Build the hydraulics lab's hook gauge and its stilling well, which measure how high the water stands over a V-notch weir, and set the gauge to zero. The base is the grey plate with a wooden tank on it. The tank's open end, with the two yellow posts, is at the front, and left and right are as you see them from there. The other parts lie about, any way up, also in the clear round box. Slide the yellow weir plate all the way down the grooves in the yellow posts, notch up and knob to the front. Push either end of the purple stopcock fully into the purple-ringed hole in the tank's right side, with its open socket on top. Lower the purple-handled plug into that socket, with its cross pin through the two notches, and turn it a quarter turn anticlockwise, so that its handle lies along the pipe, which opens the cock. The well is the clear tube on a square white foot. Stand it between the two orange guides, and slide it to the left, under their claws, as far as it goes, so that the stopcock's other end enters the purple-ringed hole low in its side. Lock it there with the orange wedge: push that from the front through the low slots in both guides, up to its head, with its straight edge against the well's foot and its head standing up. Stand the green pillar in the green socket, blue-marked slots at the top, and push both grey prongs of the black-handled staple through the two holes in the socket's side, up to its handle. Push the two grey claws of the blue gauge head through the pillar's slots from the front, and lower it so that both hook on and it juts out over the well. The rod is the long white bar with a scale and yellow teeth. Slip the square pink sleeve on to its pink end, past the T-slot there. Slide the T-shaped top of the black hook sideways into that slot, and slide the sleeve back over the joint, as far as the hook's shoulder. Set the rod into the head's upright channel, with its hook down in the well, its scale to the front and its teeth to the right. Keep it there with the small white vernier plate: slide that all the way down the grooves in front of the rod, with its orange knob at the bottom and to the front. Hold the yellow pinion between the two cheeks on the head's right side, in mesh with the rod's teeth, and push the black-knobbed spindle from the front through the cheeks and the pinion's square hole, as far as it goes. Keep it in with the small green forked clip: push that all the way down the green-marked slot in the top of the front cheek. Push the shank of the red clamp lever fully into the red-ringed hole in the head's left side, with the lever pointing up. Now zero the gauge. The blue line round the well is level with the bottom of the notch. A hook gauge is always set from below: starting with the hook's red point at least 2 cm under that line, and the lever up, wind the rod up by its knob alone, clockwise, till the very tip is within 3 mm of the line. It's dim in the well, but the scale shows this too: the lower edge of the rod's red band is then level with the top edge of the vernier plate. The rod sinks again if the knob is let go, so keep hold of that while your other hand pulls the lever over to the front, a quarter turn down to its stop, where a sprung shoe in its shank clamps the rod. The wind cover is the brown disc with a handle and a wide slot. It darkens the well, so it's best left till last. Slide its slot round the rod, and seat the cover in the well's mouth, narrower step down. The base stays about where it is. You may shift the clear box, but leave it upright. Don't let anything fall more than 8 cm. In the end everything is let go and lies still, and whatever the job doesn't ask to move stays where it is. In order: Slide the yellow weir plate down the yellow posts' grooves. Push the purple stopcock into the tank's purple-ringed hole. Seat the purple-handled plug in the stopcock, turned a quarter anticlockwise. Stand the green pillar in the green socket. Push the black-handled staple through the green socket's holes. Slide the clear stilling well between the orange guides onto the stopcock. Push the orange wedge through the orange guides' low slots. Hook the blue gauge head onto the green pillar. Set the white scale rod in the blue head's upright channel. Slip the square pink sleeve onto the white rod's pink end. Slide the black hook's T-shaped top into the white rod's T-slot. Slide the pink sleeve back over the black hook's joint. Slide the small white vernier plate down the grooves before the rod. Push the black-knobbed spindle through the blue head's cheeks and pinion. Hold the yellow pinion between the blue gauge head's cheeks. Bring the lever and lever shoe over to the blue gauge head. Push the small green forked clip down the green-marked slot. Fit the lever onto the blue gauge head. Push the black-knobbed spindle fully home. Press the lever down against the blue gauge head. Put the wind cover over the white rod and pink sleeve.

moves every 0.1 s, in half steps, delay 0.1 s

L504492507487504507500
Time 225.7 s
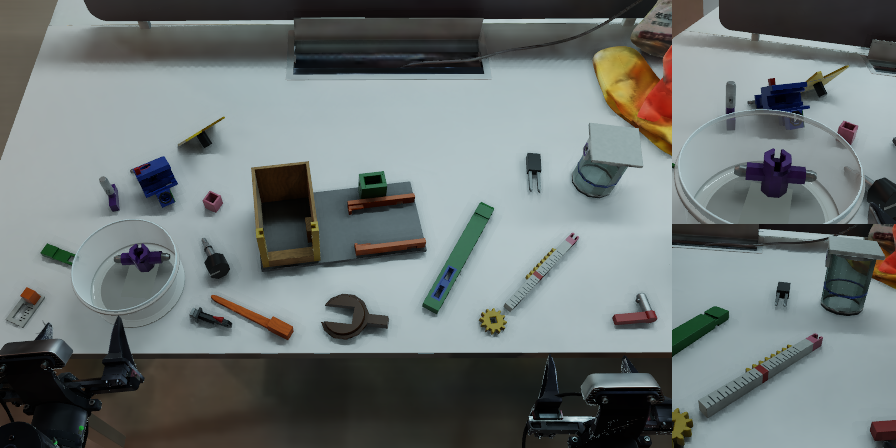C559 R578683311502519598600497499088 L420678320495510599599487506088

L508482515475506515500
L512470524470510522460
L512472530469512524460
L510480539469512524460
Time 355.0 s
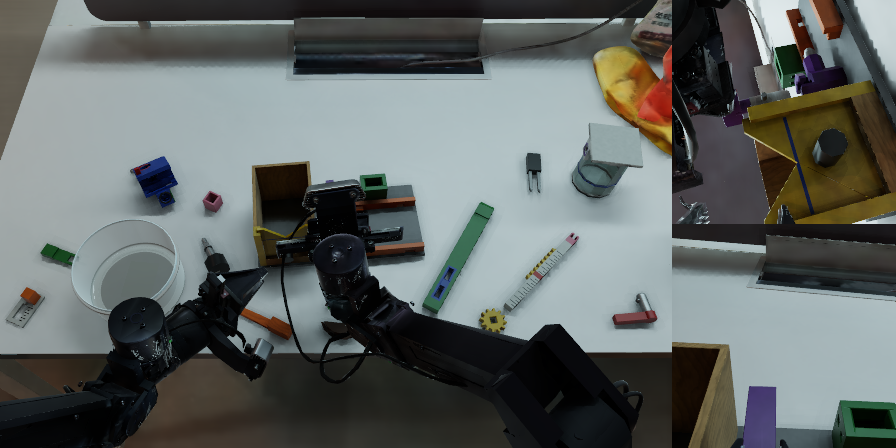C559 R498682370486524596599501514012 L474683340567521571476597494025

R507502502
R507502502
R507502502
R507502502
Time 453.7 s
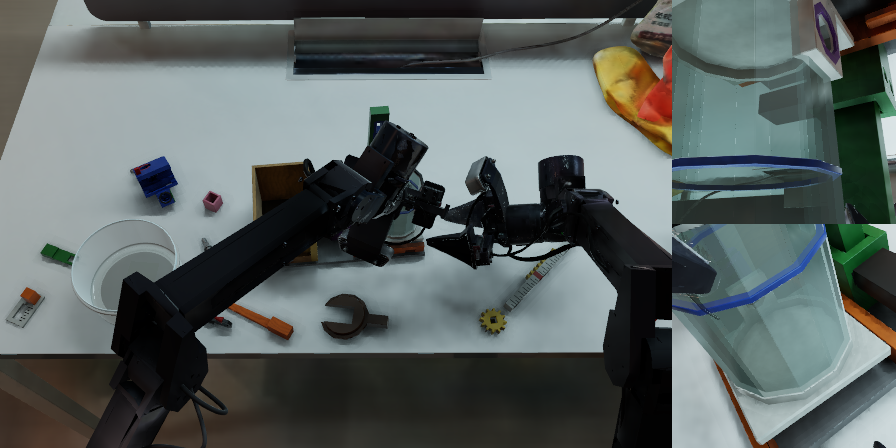C559 R538698367410541517536545582081 L523684377529577557409503542071

L500512500
L500508500
hold
L500502498
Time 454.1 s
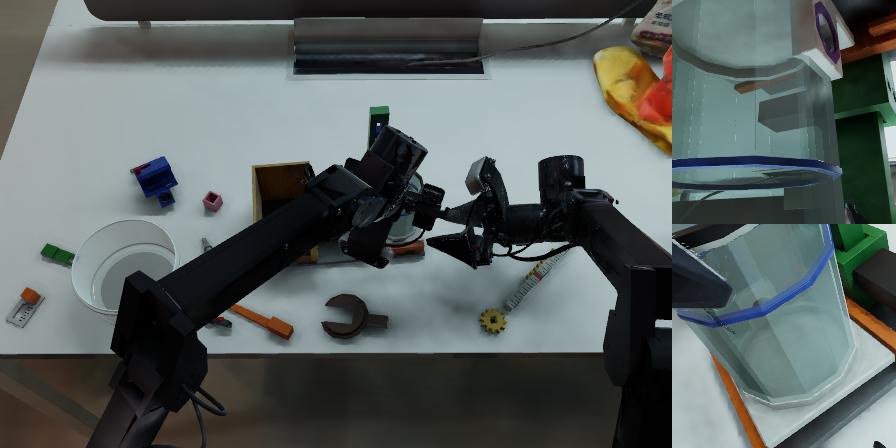C559 R538698367410541517536545582081 L523686377529576558409503541071

L500502498
L500504498
L500502498
L500502498
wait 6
L498504500
L499504502
L499504504
L498504507
L500506506
L500508506
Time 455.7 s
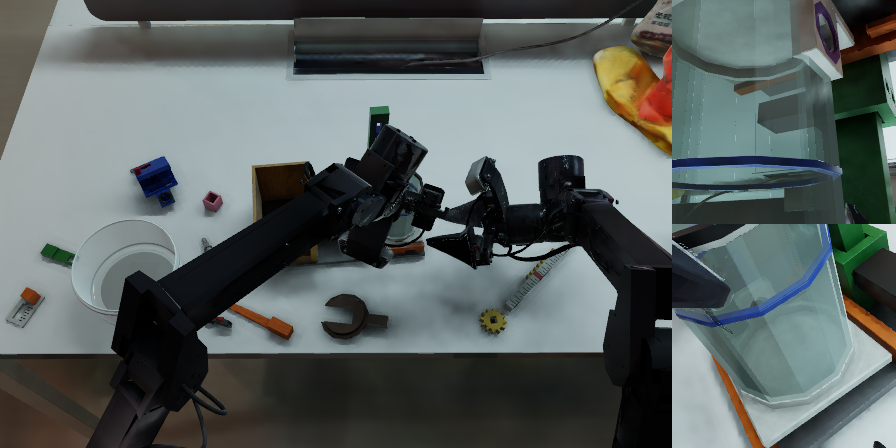C559 R538698367410541517536545582081 L523686377529577557409503542071

L500508506
L500508506
L500508506
L500508506
L500508506
L500508506
L501506504
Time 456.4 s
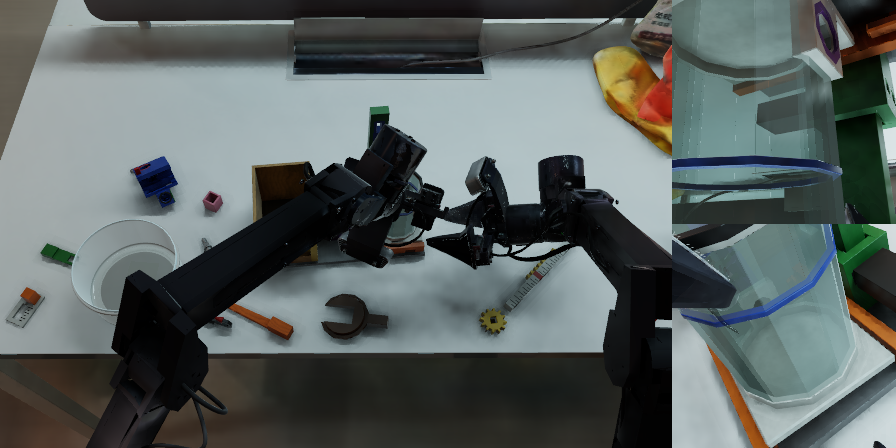C559 R538698367410541517536545582081 L523687377529577557409503542071

hold
L502496501
L502494501
L500496502
L500496502
L500496502
L500496502
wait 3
L500500498504500501490
L501500496506498500490
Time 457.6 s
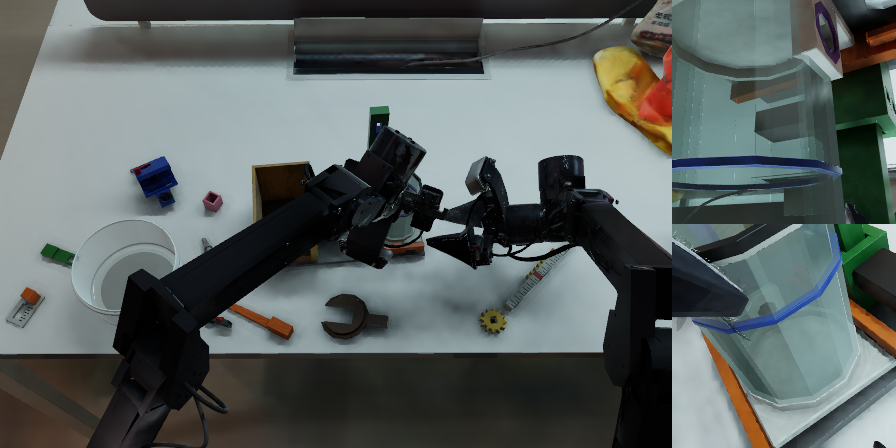C559 R538698367410541517536545582081 L523688377529577557409503542071

L500500494509498502490
L499500494509498502490
L499502494509500502490
L499502494509500502490
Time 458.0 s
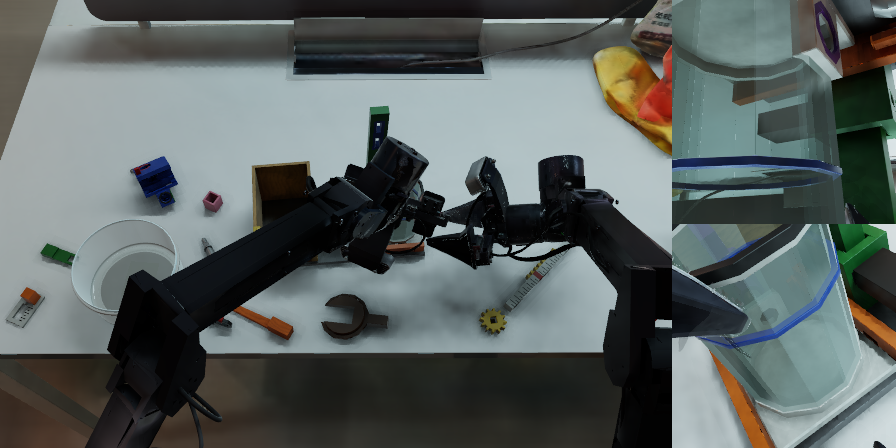C559 R538698367410541517536545582081 L523688376528574561409501542071

L499504494509500502490
L499504494508498500490
L497504497
hold
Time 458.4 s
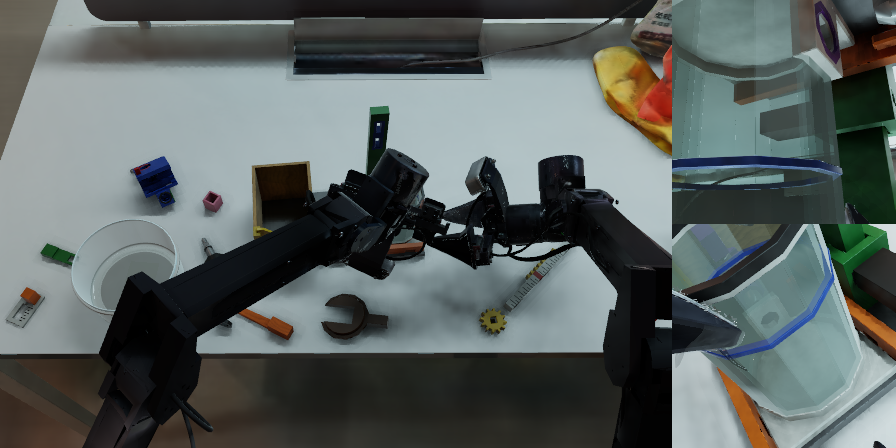C559 R538698367410541517536545582081 L524689375528571565409498542071

hold
hold
hold
L489502499
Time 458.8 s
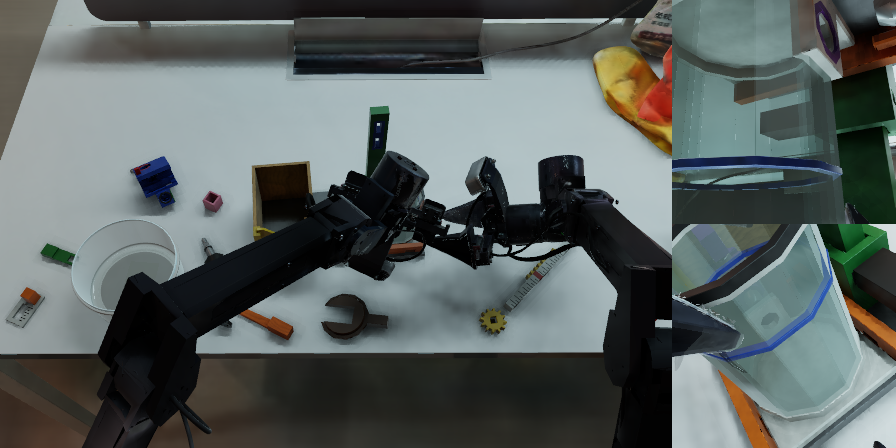C559 R538698367410541517536545582081 L524689375528570565409498541071

L483502498
L481502497
L478504495
L481502497
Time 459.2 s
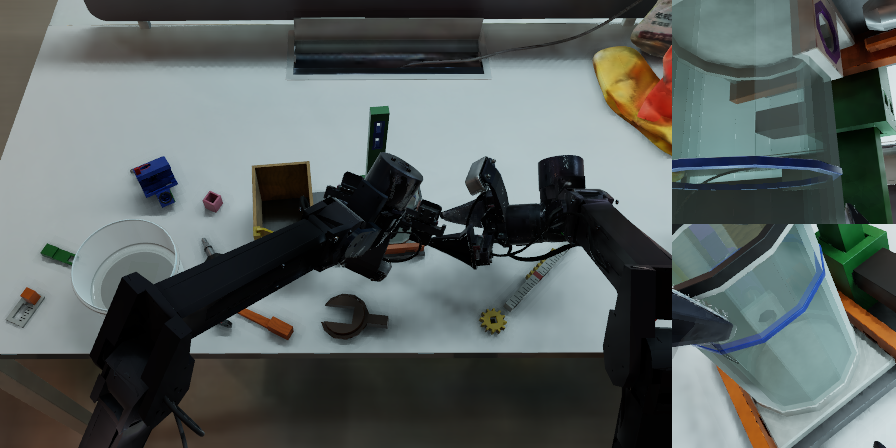C559 R538698367410541517536545582081 L522689375529570566409499541071

L485502498
L487502497
L487504499
L487504497
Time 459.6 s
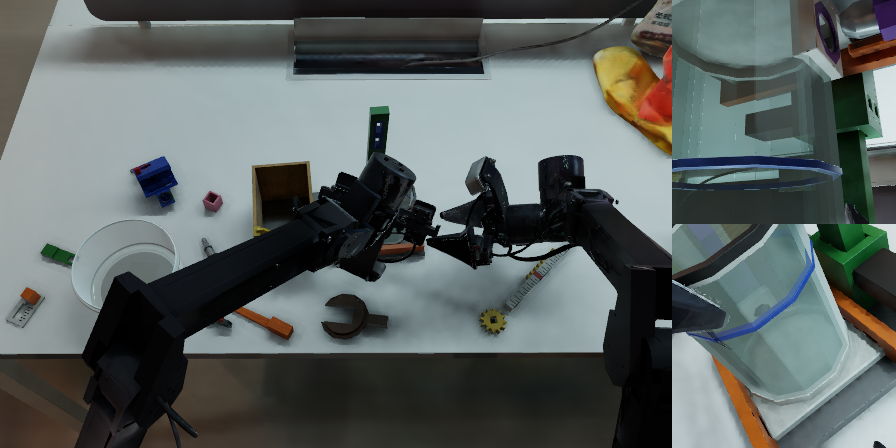C559 R538698367410541517536545582081 L520689375529570565409499541071

L487506497
L486504495
L488504495
L486502495
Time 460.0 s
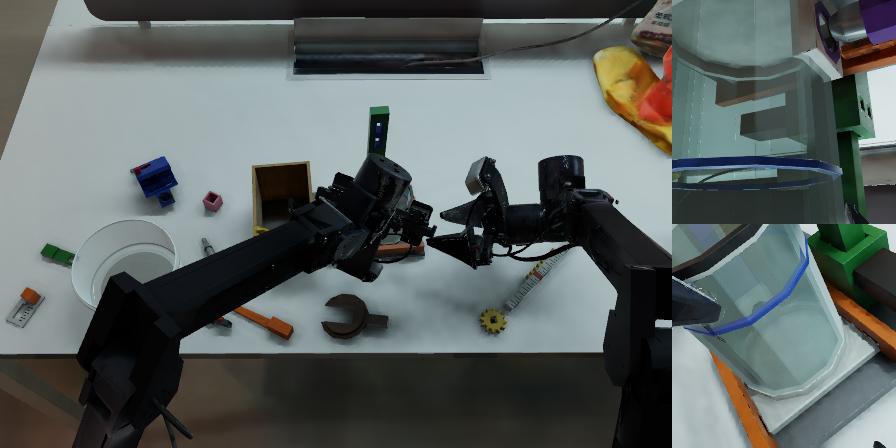C559 R538698367410541517536545582081 L519689375529569566409500541071

L487502497
L487504499
L487504499
L487504497
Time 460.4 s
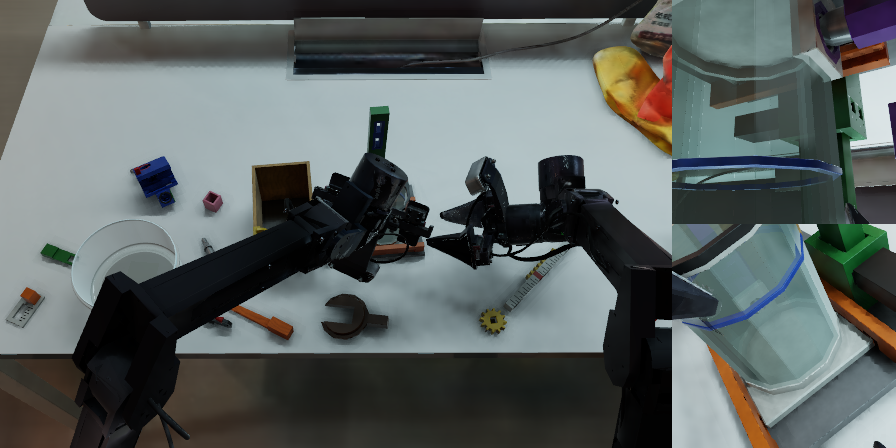C559 R538698367410541517536545582081 L518689375529570565409500541071

L487504497
L489504497
L491504496
L491504498
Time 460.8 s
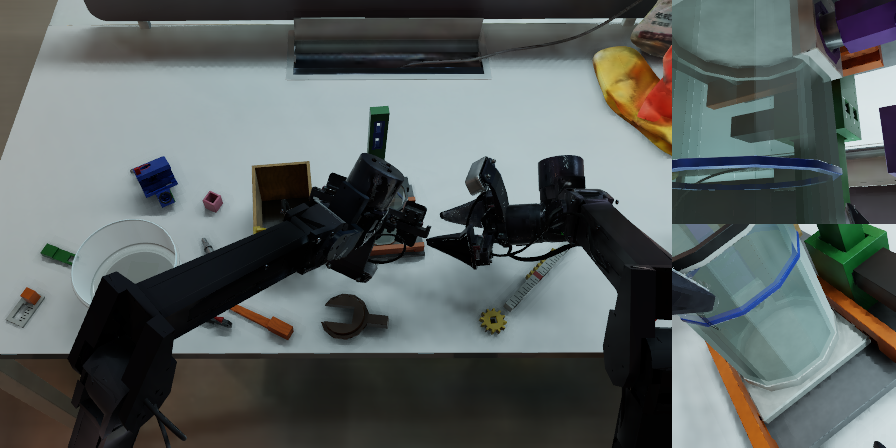C559 R538698367410541517536545582081 L517689374530570565409500541071

L493504498
L493504498
L493504498
L493504498
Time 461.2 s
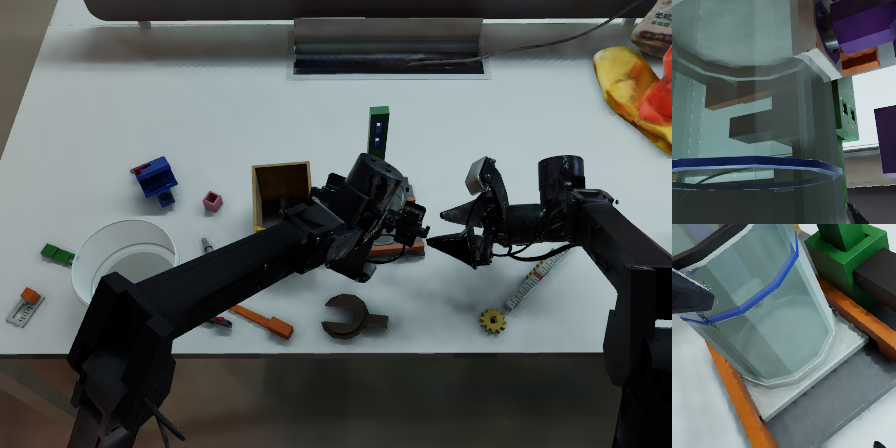C559 R538698367410541517536545582081 L517689374529570565409499542071

L495502497
L498502499
hold
hold
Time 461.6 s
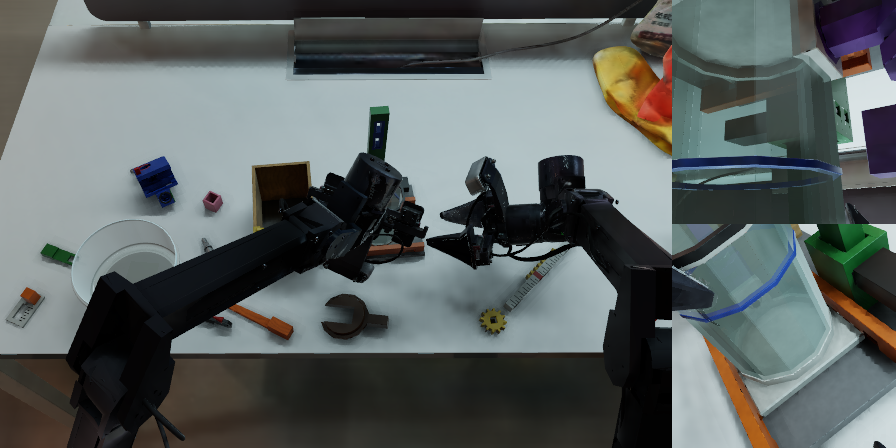C559 R538698367410541517536545582081 L516689374529570565409499541071

L501502498
L504502499
L502502500499500502518
L500502500499500502518
L500502502500500500516
L506506499
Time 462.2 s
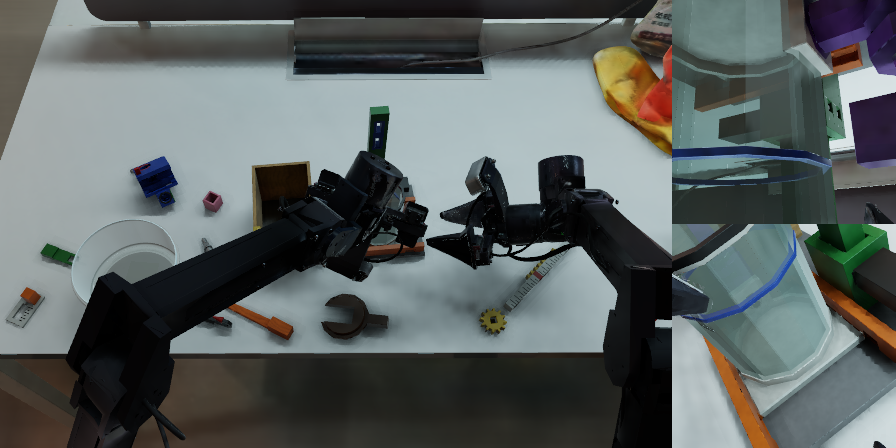C559 R538698367410541517536545582081 L516688375527571565409497541087

L506506499
L506504500
L504504499
L502504500
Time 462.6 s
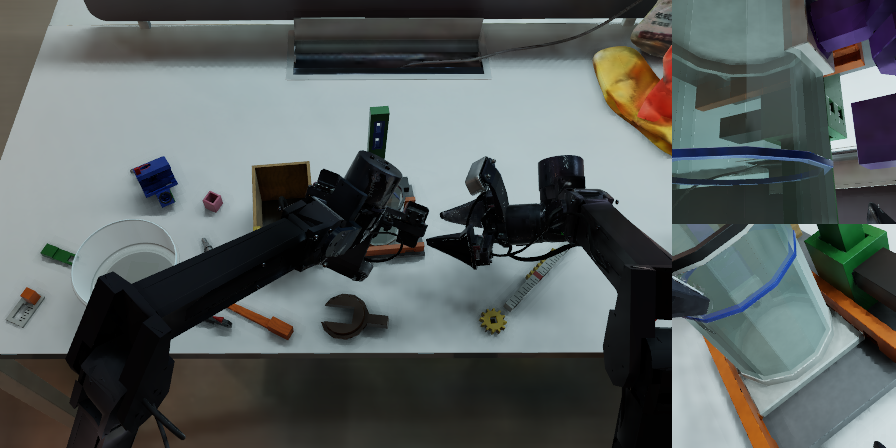C559 R538698367410541517536545582081 L516688375528571565409498541088

hold
hold
hold
L494486483
L488470468
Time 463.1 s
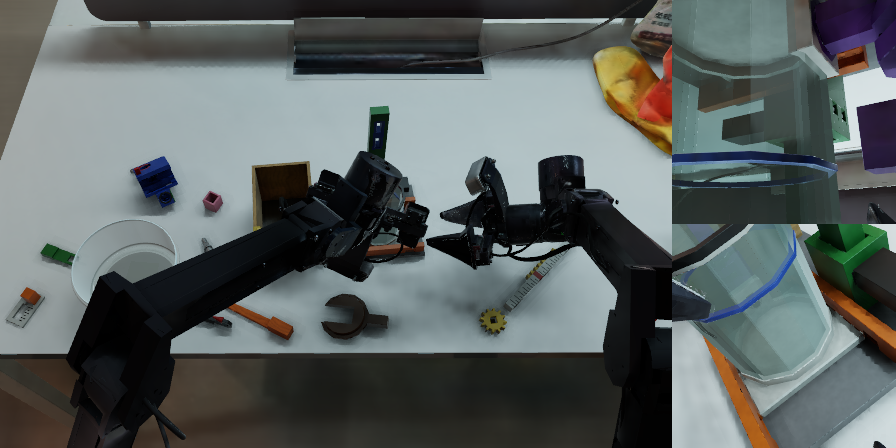C559 R538698367410541517536545582081 L516689374528571565409498541088

L474448461499494494500
L462434464497486488500
L446444481493476481500
L438458493490468476500
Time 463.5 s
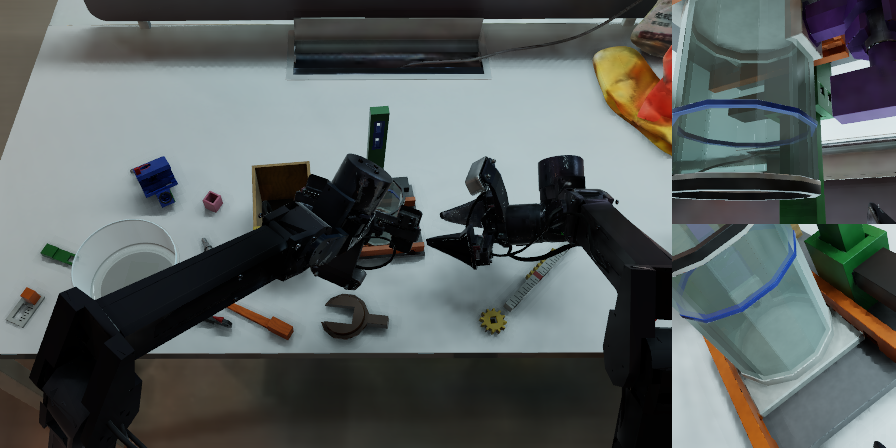C559 R538698367410541517536545582081 L512681368529570565408503538088

R486492487502500500460 L434466500489464474500
R473484474505500497460 L437466497489466472500
R457472461511502493467 L443468496491470471500
R451466461516504492486 L449470494491472473500
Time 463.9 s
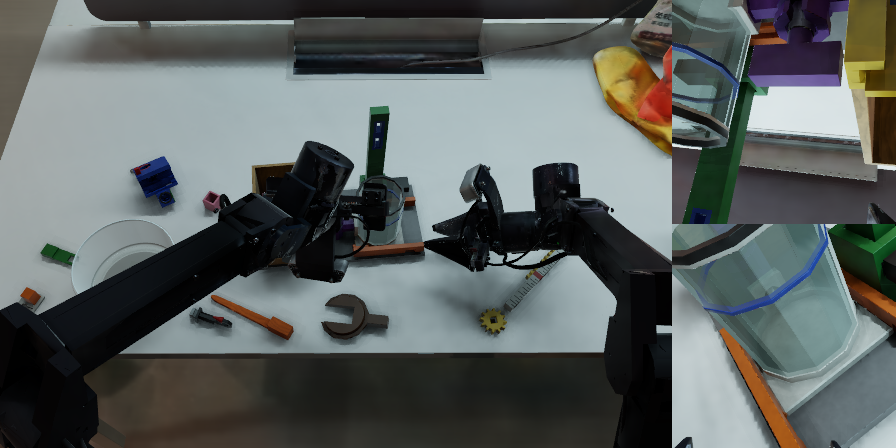C559 R534698362410541516536545582044 L499675368526570567403519517088

R460474471515504492495 L462478495493478479500
R460482471515504492500 L466480494493478481500
R458486463516506490500 L463480493493478479500
R450484459518506489500 L463480491493478479500
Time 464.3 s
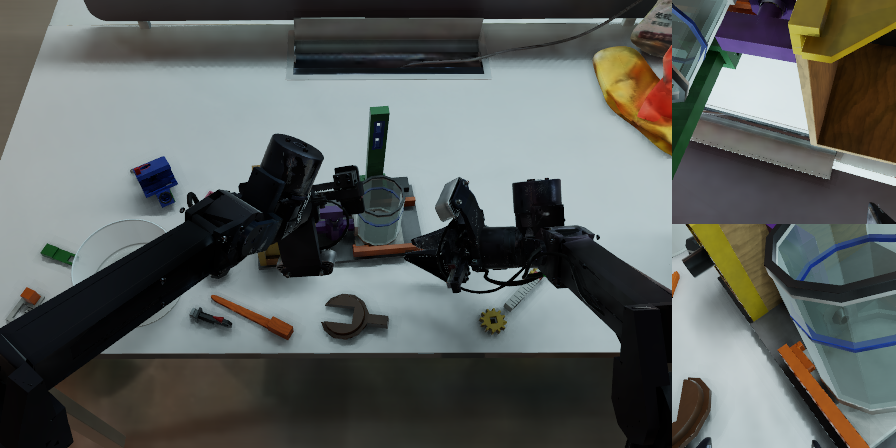C559 R525694354412544520538538585035 L492671368525569568405532502088

R449484461520506489500 L461478491493478479500
R451490463520506489500 L460482489493478479500
R454494464520506489500 L462482489493478479500
R451500463520508489500 L462482489493478479500
